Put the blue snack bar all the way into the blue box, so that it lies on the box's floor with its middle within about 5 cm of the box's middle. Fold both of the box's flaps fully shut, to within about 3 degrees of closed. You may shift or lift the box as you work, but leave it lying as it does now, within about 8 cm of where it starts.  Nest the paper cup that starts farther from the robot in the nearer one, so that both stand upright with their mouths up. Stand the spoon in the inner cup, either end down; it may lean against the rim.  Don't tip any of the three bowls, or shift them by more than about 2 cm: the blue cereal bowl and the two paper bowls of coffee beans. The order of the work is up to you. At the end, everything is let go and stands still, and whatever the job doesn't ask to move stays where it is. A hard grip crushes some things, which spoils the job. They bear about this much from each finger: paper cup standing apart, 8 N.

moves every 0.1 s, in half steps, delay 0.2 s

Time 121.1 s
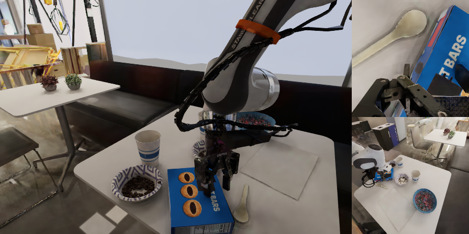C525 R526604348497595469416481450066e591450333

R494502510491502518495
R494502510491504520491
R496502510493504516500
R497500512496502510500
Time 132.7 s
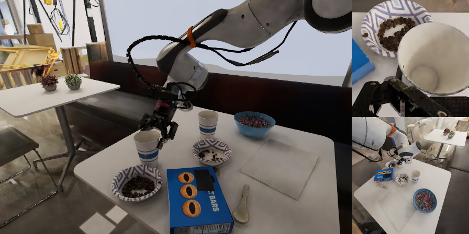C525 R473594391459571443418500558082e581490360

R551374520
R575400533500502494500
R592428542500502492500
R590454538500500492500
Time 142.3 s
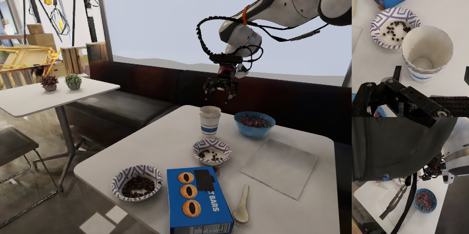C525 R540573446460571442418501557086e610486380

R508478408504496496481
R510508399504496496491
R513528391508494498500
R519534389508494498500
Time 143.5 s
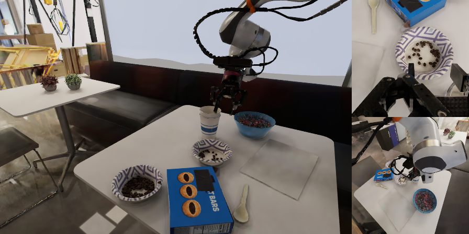C525 R542576415468575443415503552055e609459364

R519528389512496501500
R519528389512496501500
R517526391512496503500
R517526391512498503500
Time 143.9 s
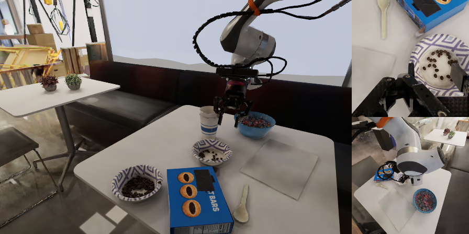C525 R544582401472578444413504549055e608454358

R517526393512498503500
R519526395512498501500
R519526395512496501500
R520526397512496501500
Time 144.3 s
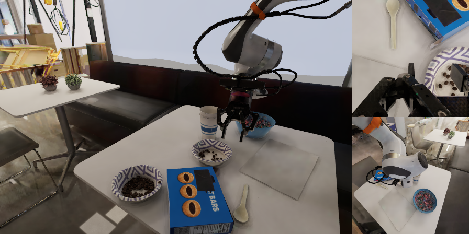C525 R545588387474579445412503547055e608450353

R520526397512496501500
R522528399514496501500
R522526399514496501500
R522536413514496501500
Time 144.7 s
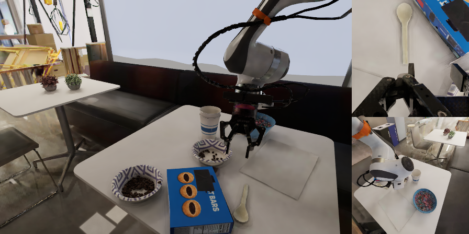C525 R546595371476581446411504545055e606448349

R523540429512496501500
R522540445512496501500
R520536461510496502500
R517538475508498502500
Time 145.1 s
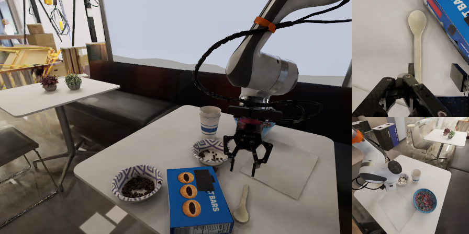C525 R546600360478583448410503543055e604447346

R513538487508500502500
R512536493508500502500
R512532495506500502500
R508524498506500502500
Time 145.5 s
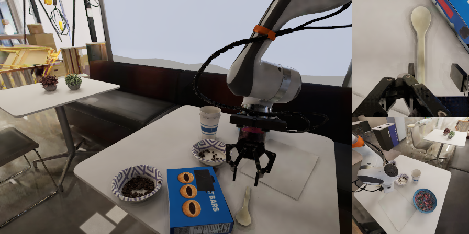C525 R548605357479584449409503542055e602449347

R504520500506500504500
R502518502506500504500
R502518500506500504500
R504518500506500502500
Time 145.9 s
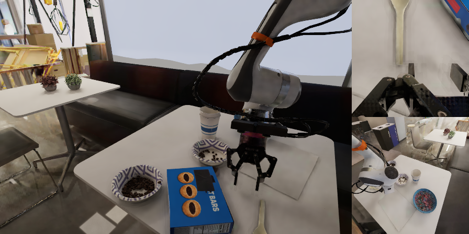C525 R548608356479584449409503542055e601451348

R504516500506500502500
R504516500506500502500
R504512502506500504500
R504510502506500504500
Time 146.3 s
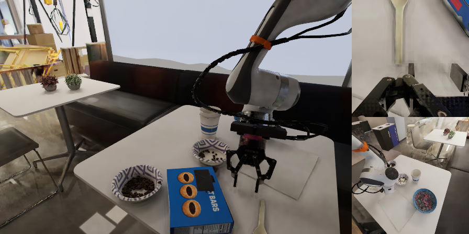C525 R548610356479584449409503542055e600452349

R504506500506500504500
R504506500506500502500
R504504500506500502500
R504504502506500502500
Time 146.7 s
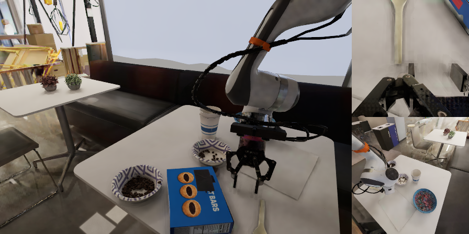C525 R548610356479584449409502542055e600452349

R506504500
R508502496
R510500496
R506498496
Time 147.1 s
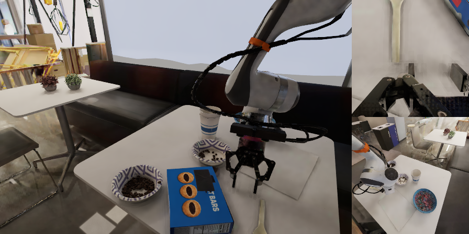C525 R548611357478584451409501542055e600452349

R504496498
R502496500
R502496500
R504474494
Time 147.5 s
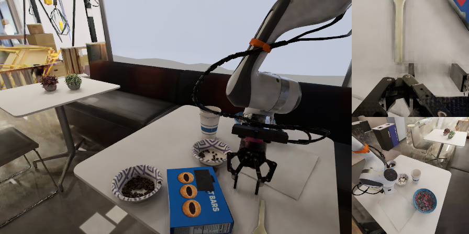C525 R549612356478585451409501542055e600452349

R505454488
R516450461500498500500
R525452439
R529462431
R529476433
R526488445
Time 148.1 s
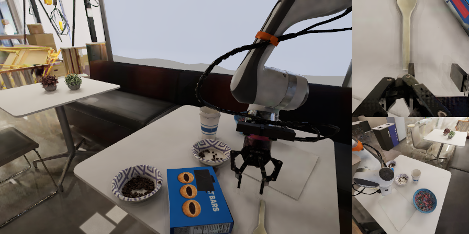C525 R551607352478584451409500541055e602448346

R520496455
R513498471
R505504486
R500508496
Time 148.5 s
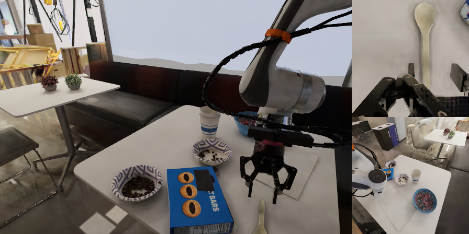C525 R555606343479585451409501541055e604445342

R496512500
R494512502
R492516500
R492520500
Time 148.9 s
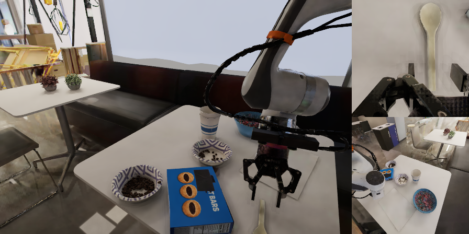C525 R556607342479585452409501541055e603445342

R490520500
R490520502
R488520503
R486518505
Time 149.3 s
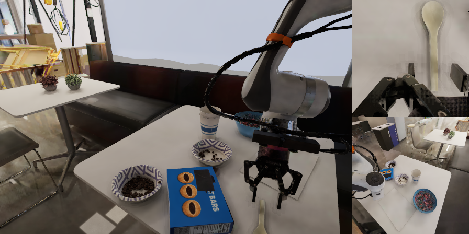C525 R557609341479585452409501541055e603446343

R484516505
R482514505
R482512505
R482510507
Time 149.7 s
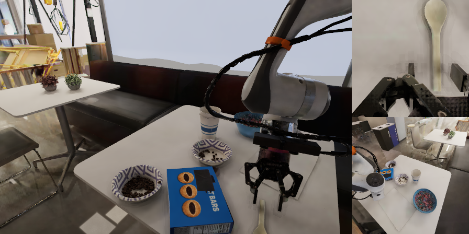C525 R557610341479585452409501541055e602447343

R484508507
R486508505
R490506502
R496504500
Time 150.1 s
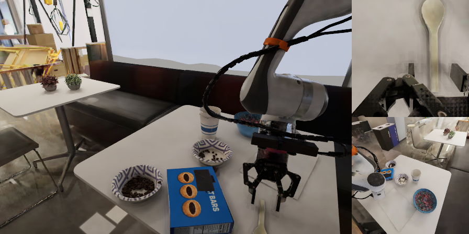C525 R556610342479585452409501541055e601448344

hold
hold
hold
R500496500
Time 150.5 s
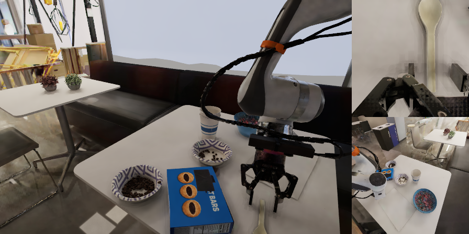C525 R555611342479585451409501541055e600449345

R500496500
R500496500
R500496500
R500496500
R500496500
R500496500
R500496500500498502460
R500496500500498502460
R502496500500498500460
R504498496498500500460
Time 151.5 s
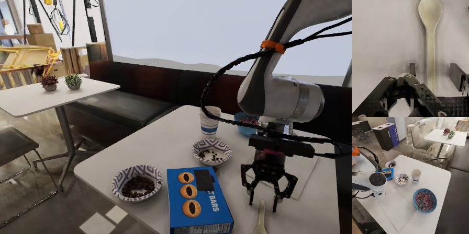C525 R555611342479585452409500541047e601449345

R506500496498500498467
R506502496498500498477
R506502498500500498486
R504502498500500498489
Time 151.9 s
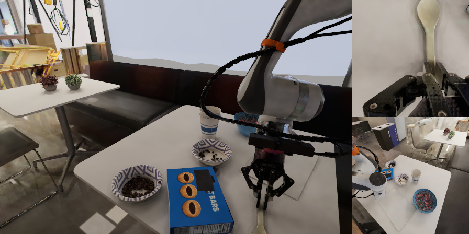C525 R554611342478585451409500541012e601448345

R504502498500500498489
R504502498500500498489
R504502498
R504502498
R504502498
R504502498
R504494498
R504488498
R502448506
R499408514
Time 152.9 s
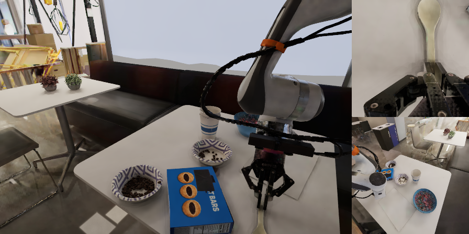C525 R555611342479585451409500541011e601448344

R488384549512500497490
R481374579526500495490
R480388589532500493490
R478406585532500491490
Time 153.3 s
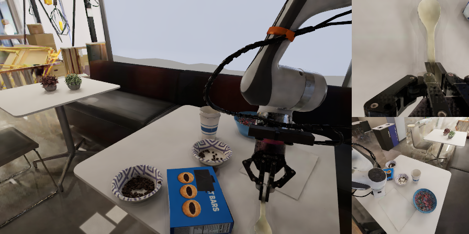C525 R555603346482586452408503540011e605444341

R479424581530502491490
R480436583530502491490
R478442589530502491490
R472444595532502493490
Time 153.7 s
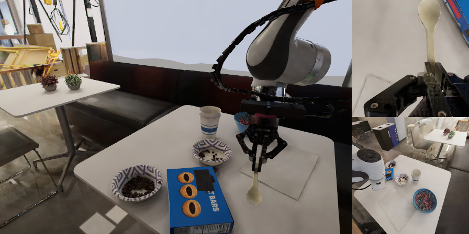C525 R554591358487593465408502540011e613436332

R466444598532500493490
R464442598532500493490
R462442598530500495490
R462442598530500495490
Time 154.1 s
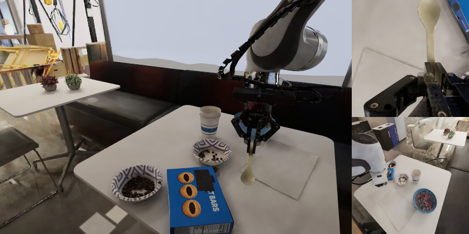C525 R553584371494598479408503540011e616435330

R464442596530500493490
R464442596530500493490
R464440594528500493490
R466438592528500491490
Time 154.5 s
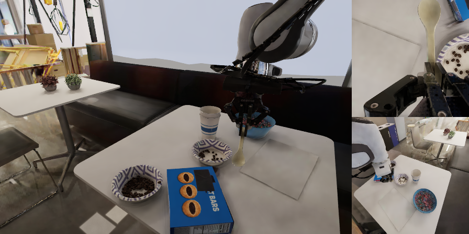C525 R551577384499600494409502540011e617434329

R468440591526500491490
R468440593526500489490
R466442594526500489490
R464446596528500489490
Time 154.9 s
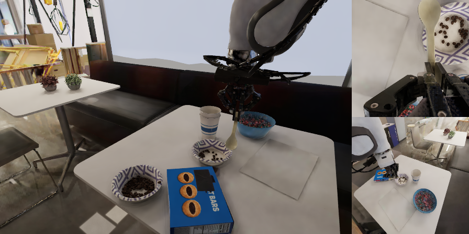C525 R549570397504600508409501541011e617434329

R462450596528498489490
R462452596528498489490
R462454596525498487490
R462452598527500487490
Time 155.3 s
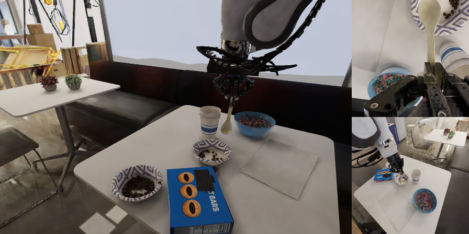C525 R547562410510597522409500541011e616435330

R460452600527500487490
R460452598527498487490
R460454596526498489490
R462458588524498489490
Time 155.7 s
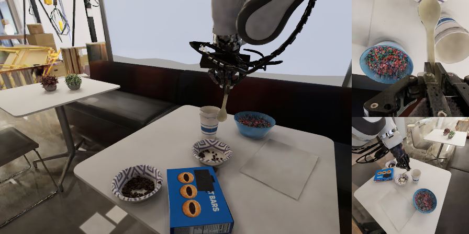C525 R545555423516592535409500541011e613436332

R463462578522498489490
R465468566520498491490
R466474554516498493490
R468486545516498493490
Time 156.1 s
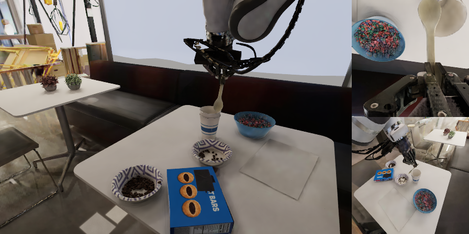C525 R543549434520587545409500541011e609439334

R470494539514498491490
R471502533514498491490
R471504529514498493490
R471504527514498493490
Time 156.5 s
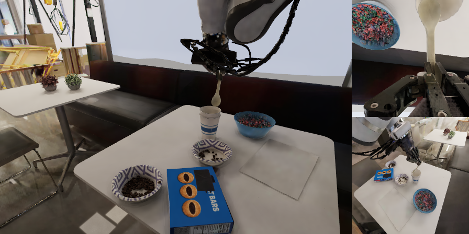C525 R542547440523583551409500541011e607440335

R473502527512498493490
R473502527512498493490
R473498521510498496490
R475498515506496498490
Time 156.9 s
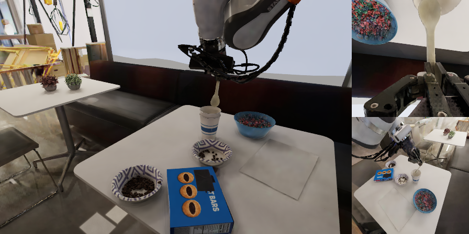C525 R542548443526579556409500542011e604442336

R474496511
R476494509
R476494507
R476494507
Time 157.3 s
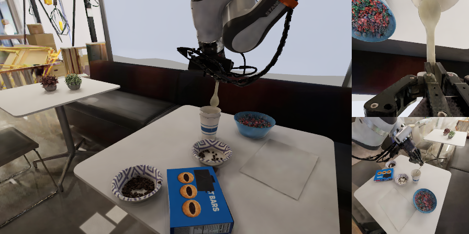C525 R541549445527578557409500542011e602443336

R478496505
R486498505
R492500504
hold
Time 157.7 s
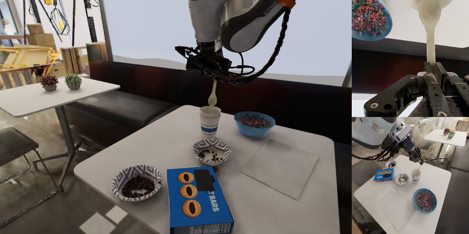C525 R539548445526577558409499541011e602444336

hold
hold
R502500498
R502500496
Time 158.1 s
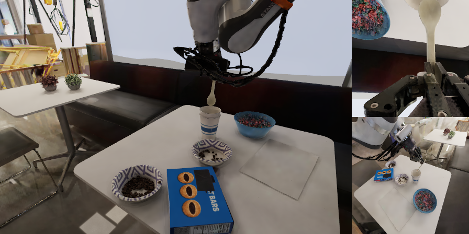C525 R538548446526577559408500540011e601444337

R502500496
R502500496
R502500496
R502500496
R502500496
R500530492
R499560488
R497562488
R491580486
R487588487
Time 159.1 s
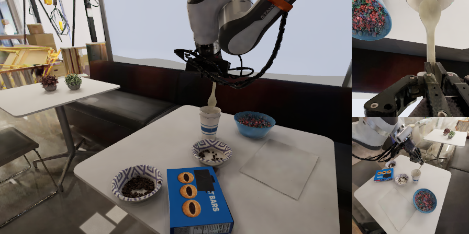C525 R539551445527577558408502540011e600445337

R488574491
R490572492
R490564494504500504490
R490558496506500504490
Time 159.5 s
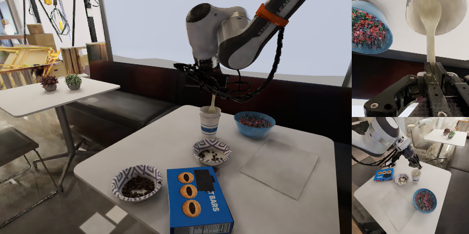C525 R538562443527578557409503540011e596449339

R490552496506500504490
R490544498506500504490
R490536500504500504490
R490530502504498504490
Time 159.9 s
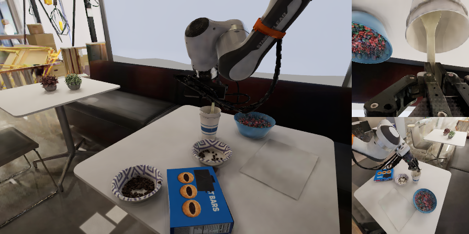C525 R538570441528578557409503541011e593452340

R490524504504498504490
R490522506506498504490
R490522506506498504490
R490524504506500504490
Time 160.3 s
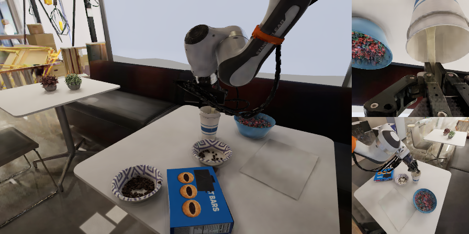C525 R538574440528578556409503541011e591453340

R490520504506500504490
R488514507504498504490
R488508509504498506517
R490506510506498506517
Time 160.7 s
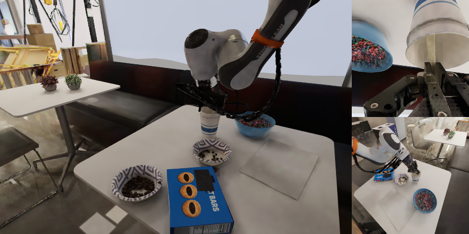C525 R538577440528578557409503541011e590454341

R490504510506498504517
R492506508504500504509
R492506506
R494504504
